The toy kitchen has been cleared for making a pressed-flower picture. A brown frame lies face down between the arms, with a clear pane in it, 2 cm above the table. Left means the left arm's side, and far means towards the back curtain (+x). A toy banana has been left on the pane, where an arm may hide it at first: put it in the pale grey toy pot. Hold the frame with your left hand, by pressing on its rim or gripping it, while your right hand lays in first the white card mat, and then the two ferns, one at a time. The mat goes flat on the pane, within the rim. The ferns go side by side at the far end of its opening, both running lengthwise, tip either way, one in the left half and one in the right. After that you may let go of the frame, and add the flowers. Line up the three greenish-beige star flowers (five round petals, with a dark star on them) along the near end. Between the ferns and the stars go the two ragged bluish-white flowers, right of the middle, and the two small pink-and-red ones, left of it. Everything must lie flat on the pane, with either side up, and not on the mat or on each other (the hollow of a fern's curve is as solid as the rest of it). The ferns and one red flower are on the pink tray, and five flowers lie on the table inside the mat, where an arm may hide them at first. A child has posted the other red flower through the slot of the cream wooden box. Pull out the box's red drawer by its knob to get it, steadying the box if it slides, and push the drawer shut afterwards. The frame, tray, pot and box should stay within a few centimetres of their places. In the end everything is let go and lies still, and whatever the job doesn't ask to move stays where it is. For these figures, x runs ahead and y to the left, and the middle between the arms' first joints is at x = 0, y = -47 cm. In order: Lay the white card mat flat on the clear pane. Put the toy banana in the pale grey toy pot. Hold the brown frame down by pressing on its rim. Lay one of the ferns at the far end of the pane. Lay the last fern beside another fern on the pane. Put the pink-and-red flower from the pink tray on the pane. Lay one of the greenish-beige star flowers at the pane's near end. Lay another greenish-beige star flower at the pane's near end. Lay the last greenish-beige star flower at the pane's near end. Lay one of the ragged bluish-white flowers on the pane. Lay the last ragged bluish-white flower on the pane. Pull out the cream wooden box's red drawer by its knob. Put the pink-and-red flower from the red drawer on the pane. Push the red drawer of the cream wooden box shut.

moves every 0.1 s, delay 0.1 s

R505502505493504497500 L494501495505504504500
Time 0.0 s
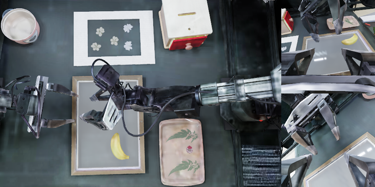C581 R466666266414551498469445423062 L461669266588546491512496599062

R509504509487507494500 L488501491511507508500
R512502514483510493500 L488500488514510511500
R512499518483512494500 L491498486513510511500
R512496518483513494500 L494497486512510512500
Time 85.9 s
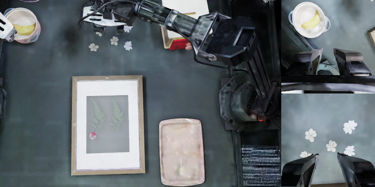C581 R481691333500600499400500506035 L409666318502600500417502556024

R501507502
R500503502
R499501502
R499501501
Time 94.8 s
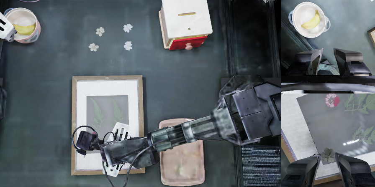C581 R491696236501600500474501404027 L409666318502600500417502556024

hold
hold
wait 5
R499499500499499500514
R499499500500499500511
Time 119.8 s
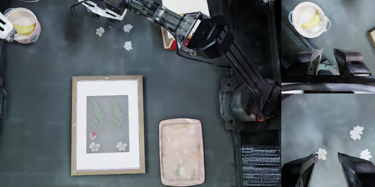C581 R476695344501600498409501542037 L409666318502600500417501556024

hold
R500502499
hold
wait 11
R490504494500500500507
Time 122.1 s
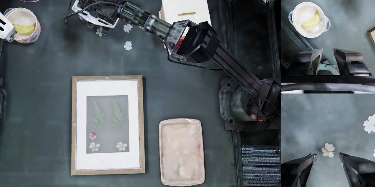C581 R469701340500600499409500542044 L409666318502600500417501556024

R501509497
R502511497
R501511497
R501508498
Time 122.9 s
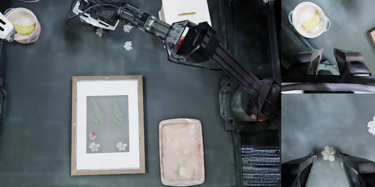C581 R469705340500600499410500543044 L409666318502600500417501556024

R503504498500499499495
R502503497500499499495
R502504498500499499495
R500503499500499500495
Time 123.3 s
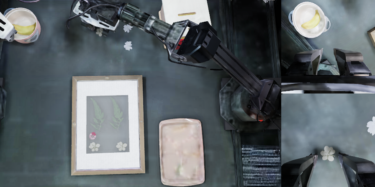C581 R470705340500600499409500543040 L409666318502600500417501556024

R500504498500499500495
R500504498500500500495
R500503498499500499495
R500504498499499499495
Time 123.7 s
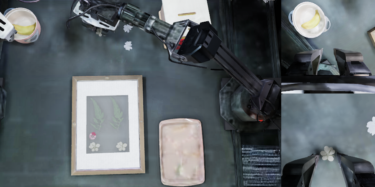C581 R470705340500600499409500542034 L409666318502600500417501556024

R500503498500499500495
R500504498500500500495
R501503499500500500495
R500503498499500499495
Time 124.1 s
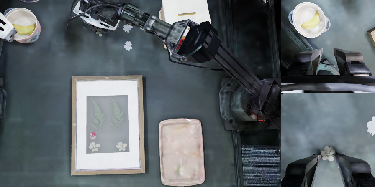C581 R470705340500600500409500542028 L409666318502600500417501556024

R500504498499499499495
R501503499499500499495
R500503498499500499508
R500503499
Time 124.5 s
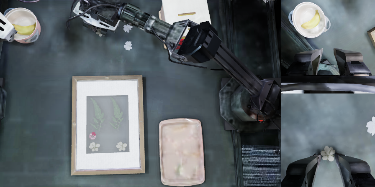C581 R470705340500600499409500542027 L409666318502600500417501556024

R500503499
R500504498
R500503498
R500503498
R500502499
R500502499
R500504498
R500504498
R500503498
R500502499
R500503498
R500502499
R500503498
R500504498
R501483489
R503463481
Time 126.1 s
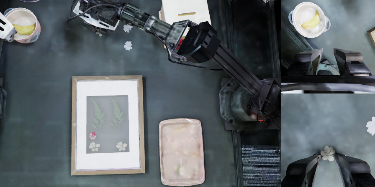C581 R470705340500600499410501543027 L409666318502600500417501556024

R504460468500496500500
R501459463501494503500
R501465461501492503500
R501474475501495503500
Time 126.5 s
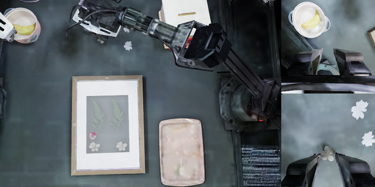C581 R472698329503600498408504538027 L409666318502600500417501556024

R501480475501491503500
R501483469501485502500
R500483473501486503500
R498485467501485503500
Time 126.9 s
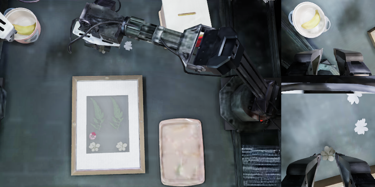C581 R474696319503600498404503526027 L409666318502600500417501556024

R499486464501483503500
R499486471501486502500
R499486468501485502500
R501487467501483502500
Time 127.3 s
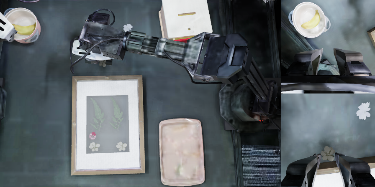C581 R474695307503600499400503508027 L409666318502600500417501556024

R500486472501486503500
R499487469501485503500
R499487466500483502500
R500488472500486502500
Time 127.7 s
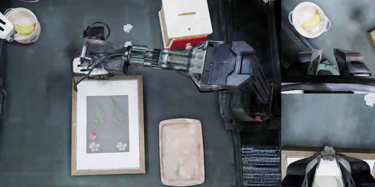C581 R475695296503600499401503489027 L409666318502600500417501556024

R499487468500485502500
R500487466501483503500
R499487470500486503500
R499488467500485502500
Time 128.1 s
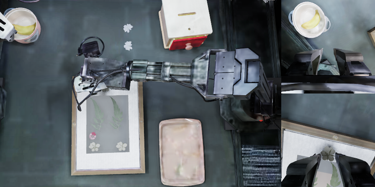C581 R477695284503600499405503470027 L409666318502600500417501556024

R500488466500484502500
R500489471500486502500
R499488467500485503500
R499489465500483502500
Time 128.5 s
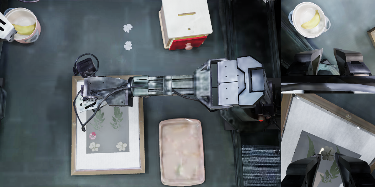C581 R478695273503600500412503453027 L409666318502600500417501556024

R499488471500486502500
R500488468500485502500
R499488465500483502500
R499488470500486502500
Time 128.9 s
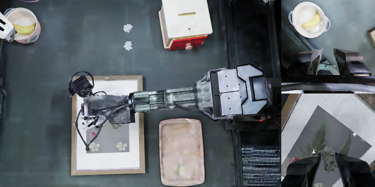C581 R478695261503600500422502437027 L409666318502600500417501556024

R499488467500485503500
R498488465500483503500
R497488470500485503500
R497489470500486502500
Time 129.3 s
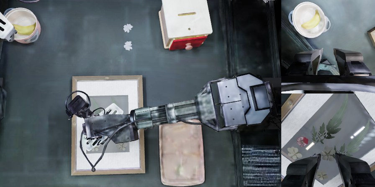C581 R480694250503600501436502423027 L409666318502600500417501556024

R496490474499488502500
R496492475499489502500
R497494479499490502500
R496494485500494502500
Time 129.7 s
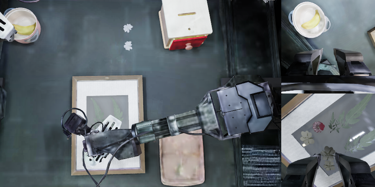C581 R481693241502600501448502415027 L409666318502600500417501556024

R496499490500496501500
R496501493499497501500
R496503494
R496503495499498501500
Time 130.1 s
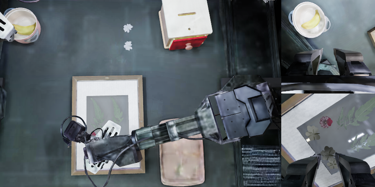C581 R481694238502600501452502412027 L409666318502600500417501556024

R497503494500497501500
R497505494500497501500
R497503494
R498502496
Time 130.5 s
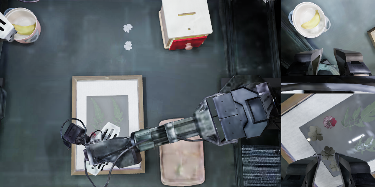C581 R480696236501600501454501411027 L409666318502600500417501556024

R498499498
R499498499
R499498499
R499498500
R499497499
R499498499
R499498500
hold
R499498499
R499498499
hold
R499498499
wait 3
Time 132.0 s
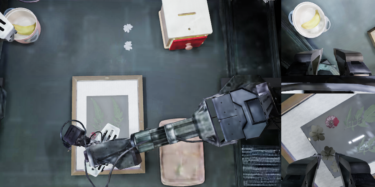C581 R480697236501600501455501411027 L409666318502600500417501556024

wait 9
R500500500500500500514
R500500500500500500511
R500500500500500500505
hold
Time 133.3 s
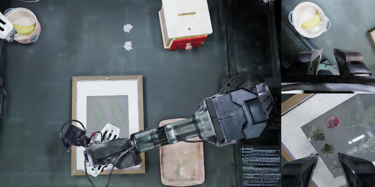C581 R480697236501600501455501411037 L409666318502600500417501556024

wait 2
R502490513500504500500
R505481527500508500500
R507482539500512501500
R507490549500516500500
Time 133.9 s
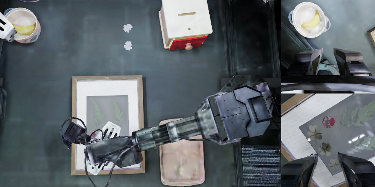C581 R481694239501600500452501412037 L409666318502600500417501556024

R508497549500516500500
R509500547500515500500
R510499546500515500500
R510499546500515500500
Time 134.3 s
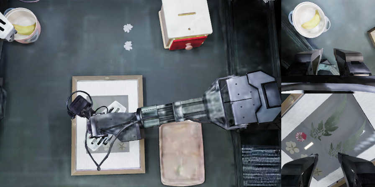C581 R482692254501600500438501422037 L409666318502600500417501556024

R510499546500515500500
R511501547500515500500
R511500545500515500500
R511500545500515500500
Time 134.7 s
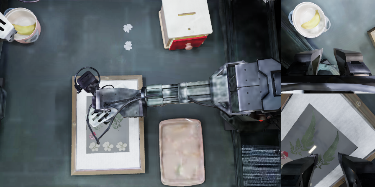C581 R484692269500600500426501433037 L409666318502600500417501556024

R511501545499515499500
R511501545500515499500
R512501546500515499500
R512501545500515500500
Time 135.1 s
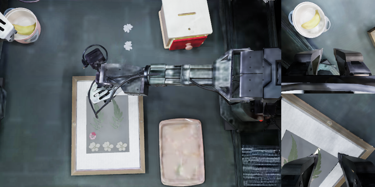C581 R486692283501600500416501446037 L409666318502600500417501556024

R512501545500515500500
R512501545500515500500
R513501545500515499500
R512501544500515499500
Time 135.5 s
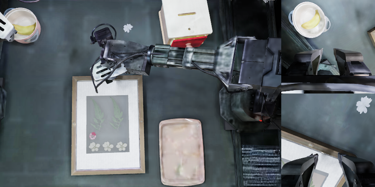C581 R488693298501600500408500460037 L409666318502600500417501556024

R511502545500516500500
R510504545500515499500
R510505543499514499500
R508506531499510499500
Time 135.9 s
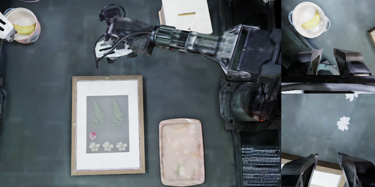C581 R490691312500600500403500475037 L409666318502600500417501556024

R508506526500509499500
R507506523500509499500
R506505521499508499500
R507506521499507498500
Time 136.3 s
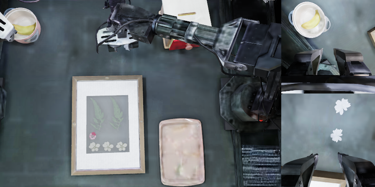C581 R491692320499600500401499484037 L409666318502600500417501556024

R507505518499506498500
R506505515500506499500
R506505514500505499500
R505505514500505499500
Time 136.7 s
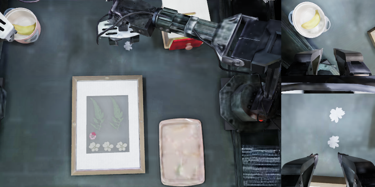C581 R492692325500600500401500489037 L409666318502600500417501556024

R505506514499505499500
R506506513499505499500
R505505510499504499500
R505505507500503498500
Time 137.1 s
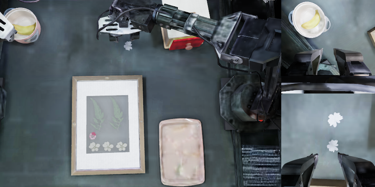C581 R493692328500600500400500493037 L409666318502600500417501556024

R504505505
R503505504
R504506504
R504505504
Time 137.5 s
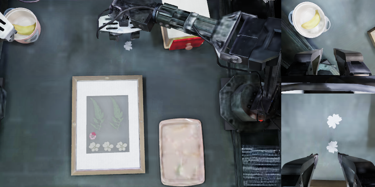C581 R493692328500600500400500494037 L409666318502600500417501556024

R503503504
R503503503
R502502503
hold
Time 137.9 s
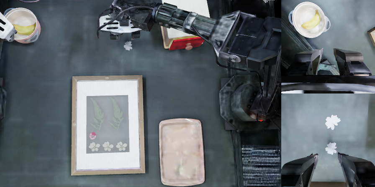C581 R493693329501600500400501495037 L409666318502600500417501556024

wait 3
R503509493500499501505
R504516488500499501505
R506516485
R503513487
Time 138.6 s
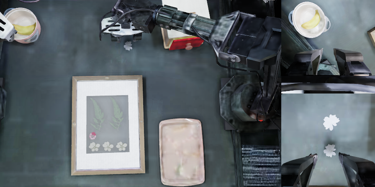C581 R495697329501600500400501496041 L409666318502600500417501556024

R501510490
R500509492
R500508492
R501509492
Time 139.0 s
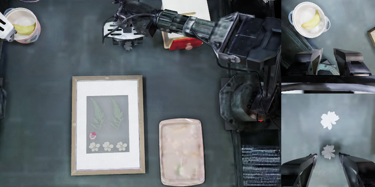C581 R495701327500600500400500496041 L409666318502600500417501556024

R501510492
R501512492
R500512492
R501510492
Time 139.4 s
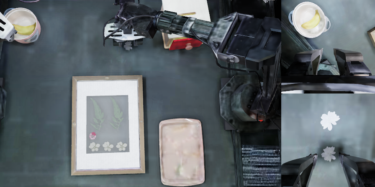C581 R495703327499600501400499496041 L409666318502600500417501556024

R502506492
R501505491
R501504492
R501503492
R501504492498498498495
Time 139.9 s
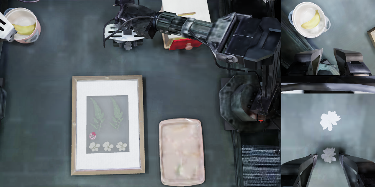C581 R495705327499600501400499496041 L409666318502600500417501556024

R501503493499499499495
R501503494499499499495
R500502495499499499495
R500503495499499499495
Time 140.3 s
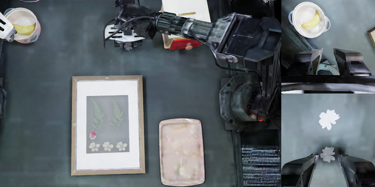C581 R496705327500600500400500495036 L409666318502600500417501556024

R499502496500499500495
R500502497500499500495
R500502497499499499495
R500503497499499499495
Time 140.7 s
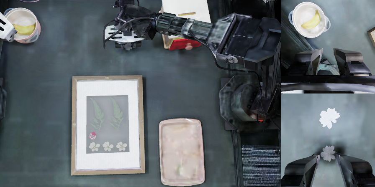C581 R496705326500600500400500495030 L409666318502600500417501556024

R500502499500500500495
R499502499500499500495
R500502499500500500495
R500502499500500499508
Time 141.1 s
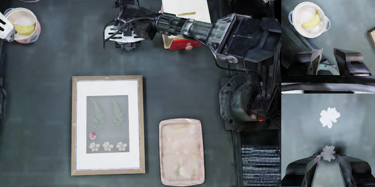C581 R496705326500600500400500495028 L409666318502600500417501556024

R500502499
R500502499
R500502498
R500502499
R500502499
R500502498
hold
R500502498
R499502499
R499502499
R500502498
R499502498
R500480498
R500457498
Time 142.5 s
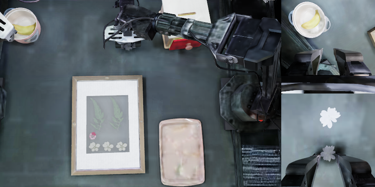C581 R496705326501600500400501495028 L409666318502600500417501556024

R497456486
R493461477502501504500
R492471472502501505500
R495480467501500503500
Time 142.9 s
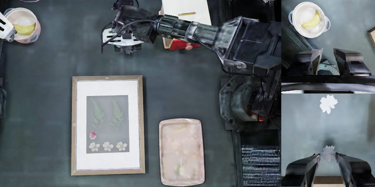C581 R496696318503600498400503494028 L409666318502600500417501556024

R496485466501501503500
R496488465501502503500
R496489478502501503500
R496489478502501503500
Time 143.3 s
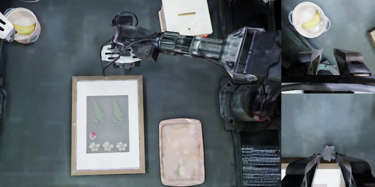C581 R495695304503600498400503494028 L409666318502600500417501556024

R496489474501501503500
R495489467501501503500
R496490477
R496490477501501503500
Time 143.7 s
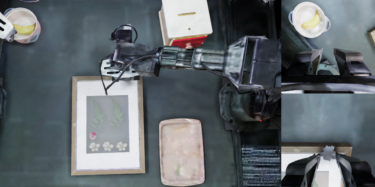C581 R495694293503600499400503495028 L409666318502600500417501556024

R496490474501502503500
R495489467501501503500
R496489476
R496490477
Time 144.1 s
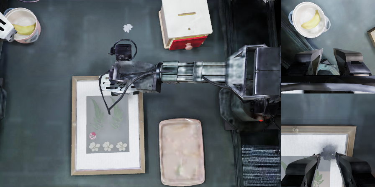C581 R495694282503600499400503495028 L409666318502600500417501556024

R496490475501502503500
R495490467501502503500
R495490476
R495490477
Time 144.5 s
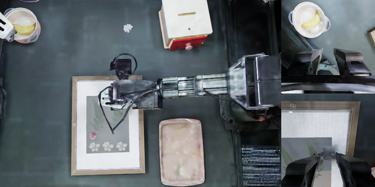C581 R495694270503600499400503496028 L409666318502600500417501556024

R494490475501502502500
R493491467
R493491476
R493493478
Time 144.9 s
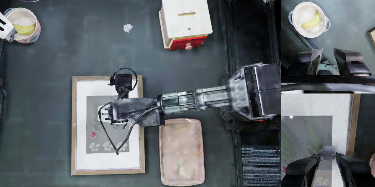C581 R495693259503600499400503496028 L409666318502600500417501556024

R492494480
R492495479
R492495480
R492494485
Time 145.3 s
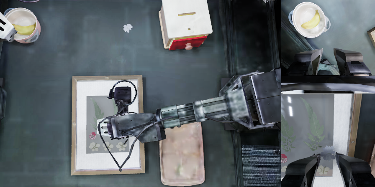C581 R494693251503600500400503497028 L409666318502600500417501556024

R493494493
R493498498
R493501501500502503500
R493502501500501503500
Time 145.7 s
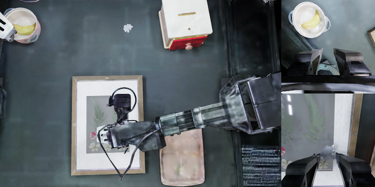C581 R494694247503600500400503496028 L409666318502600500417501556024

R495503500
R497505500
R497505500
R497504501
